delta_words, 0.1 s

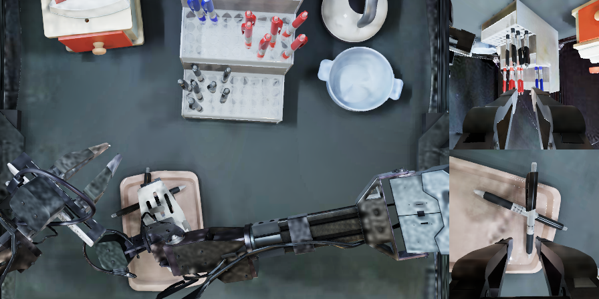R -106 797 -87, -27 94 19, -30 -27 91, 26. L -161 633 6, 64 39 67, -72 -2 70, 15. Camera 852, 1 100 2, 100 -1 0

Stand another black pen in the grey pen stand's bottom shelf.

R left 5 up 5 away 3 tipnear 1 cw 1 tipleft 1 open 1 L right 0 close 1
